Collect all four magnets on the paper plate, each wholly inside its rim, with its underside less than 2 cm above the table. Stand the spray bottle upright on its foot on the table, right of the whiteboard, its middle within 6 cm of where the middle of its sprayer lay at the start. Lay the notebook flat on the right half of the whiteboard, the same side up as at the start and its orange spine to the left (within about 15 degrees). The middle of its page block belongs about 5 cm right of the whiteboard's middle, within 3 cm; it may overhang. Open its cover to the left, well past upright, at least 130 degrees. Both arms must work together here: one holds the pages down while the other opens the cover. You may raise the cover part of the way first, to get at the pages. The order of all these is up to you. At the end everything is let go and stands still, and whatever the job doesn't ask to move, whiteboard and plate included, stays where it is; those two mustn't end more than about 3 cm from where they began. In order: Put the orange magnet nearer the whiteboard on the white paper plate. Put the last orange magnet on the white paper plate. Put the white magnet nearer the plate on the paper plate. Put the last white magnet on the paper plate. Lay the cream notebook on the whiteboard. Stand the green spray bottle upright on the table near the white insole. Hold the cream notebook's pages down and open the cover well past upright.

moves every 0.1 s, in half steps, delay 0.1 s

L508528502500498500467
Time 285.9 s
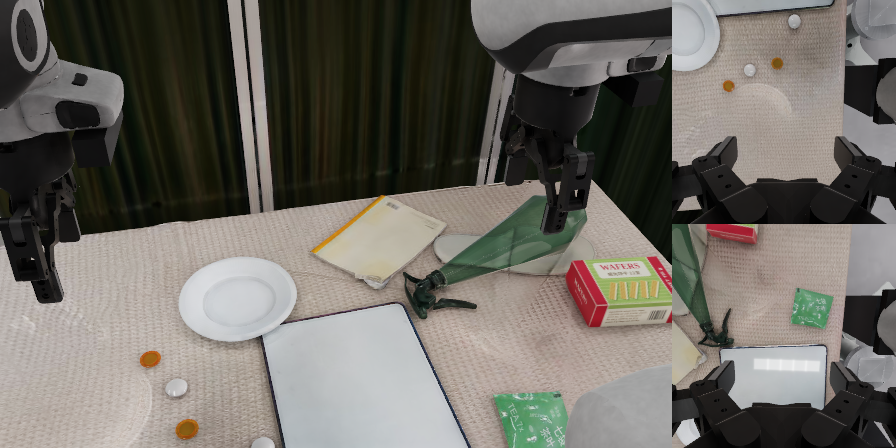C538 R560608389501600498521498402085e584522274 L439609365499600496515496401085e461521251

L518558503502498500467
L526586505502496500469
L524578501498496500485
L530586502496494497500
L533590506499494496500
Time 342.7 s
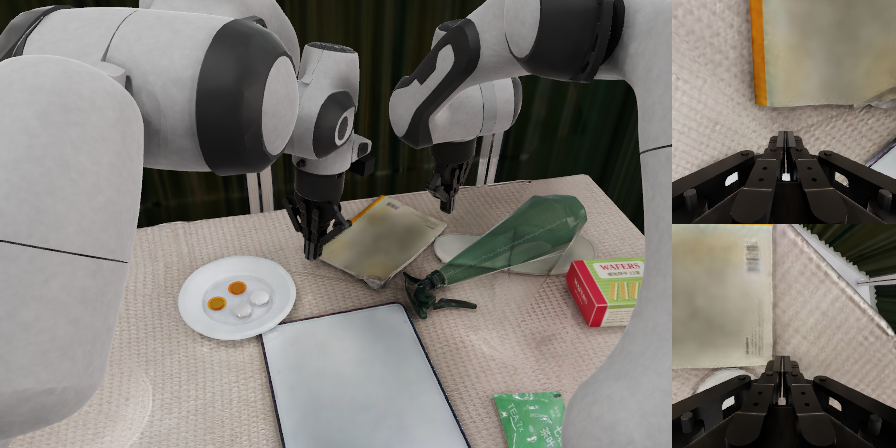C538 R557675477506600505562493578001e568548376 L497675446491599487578499437002e472554354

R496534520 L503526517
R496536520 L503526517
R496536520 L503528517
R496532520 L503524517
R496528520 L503520517
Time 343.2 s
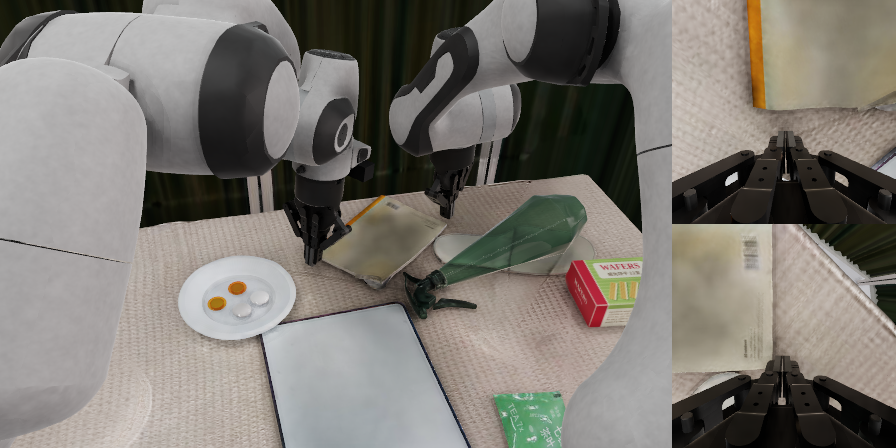C538 R557677477506600505562493578001e568549377 L497677446491599487578499437002e473555355

R496524522 L502516519
R498522522 L502514519
R498520520 L502512519
R499516518 L501510515
R497508516 L500508510
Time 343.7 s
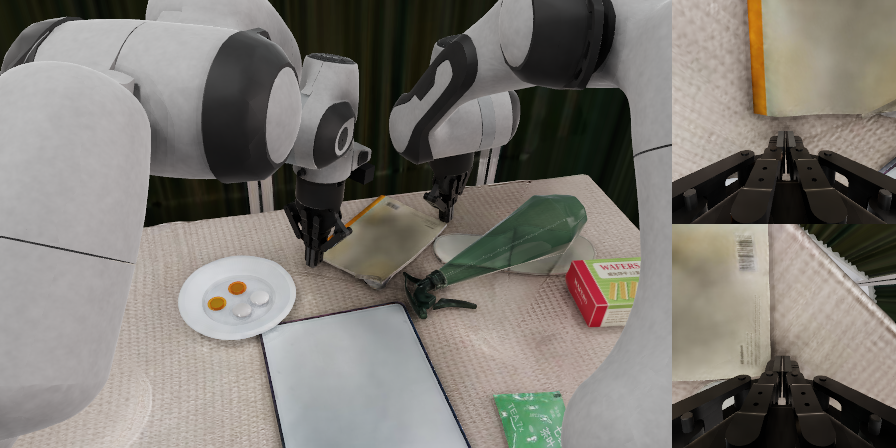C538 R557680478506600506563492577001e568551378 L497679447491599487578499437002e473557355

R498502512 L499502506
R500500500 L500500500
L500500500
hold
hold
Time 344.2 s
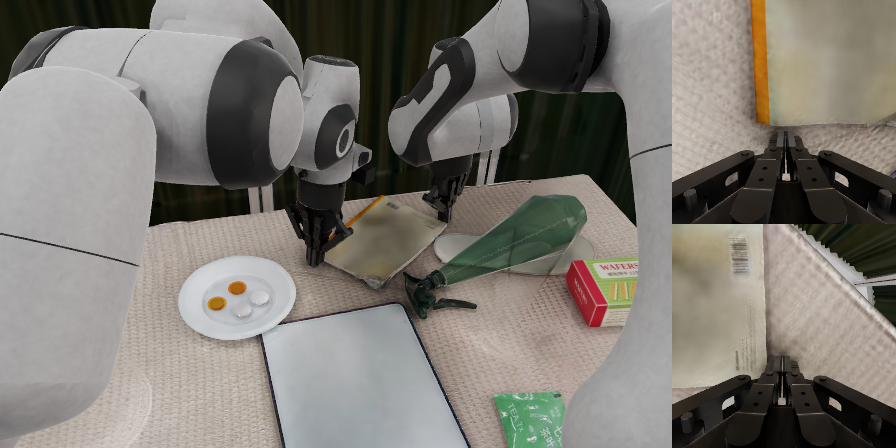C538 R557681479506600507563491577001e567552379 L497680449491599488578499437002e473559356

hold
L499498496
L499498496
R497498495 L502498500
R492498490 L505498505
R488498488 L504496511
R485496483498502502499 L501496515500504502499
R481496480498508502499 L490498520498510502499
R480496476498514502499 L481498525497514504499
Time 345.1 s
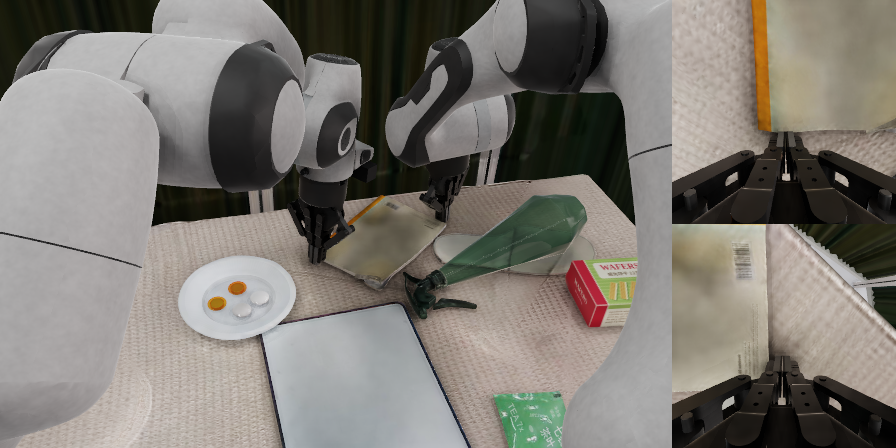C538 R555681479506600507564491576001e567552379 L498680450491599488577499437002e473560357

R477496473498520502499 L470500531497520504499
R472496468498522502499 L464500538500522502499
R468496463498524502499 L460502539500526502499
R467496461495526503499 L458502541500526502499
R466496455495526503499 L460502541500526502499
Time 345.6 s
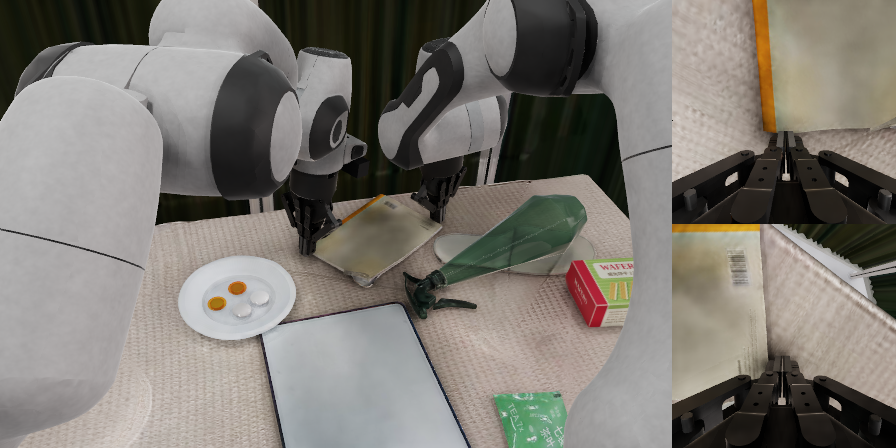C538 R553681479508599508573489568001e564552378 L493679455490599489568499427002e472563359

R465496450495526505499 L461502541499526504499
R467496447495526505499 L466500540501528504499
R466496445493528505499 L470500539501528504499
R467496441493528507499 L474500538500526502499
R465496438493528507499 L476500538500526502499
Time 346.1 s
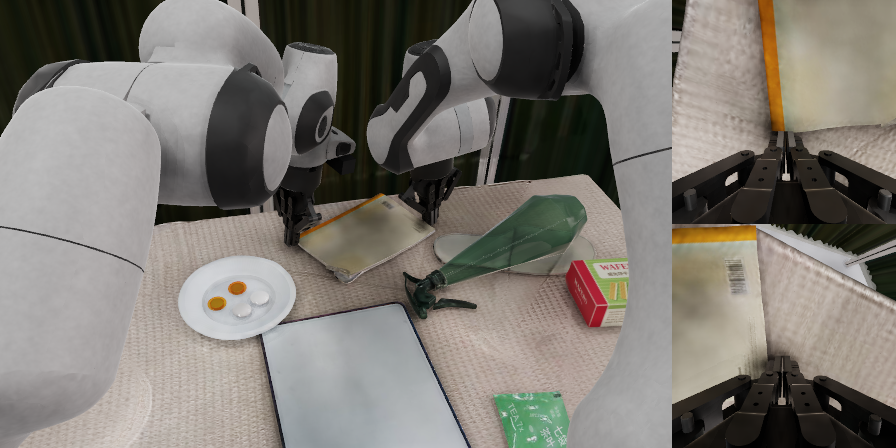C538 R549681477510599508583487555001e561551377 L486680462488599491555500417002e470568361

R466496434493528507499 L478500539500526502499
R466496432493528507499 L482500539500526502499
R467498430493528507499 L487502538500526500499
R467498430493528507499 L489502537500528500499
R469498429493528507499 L491502535500528500499
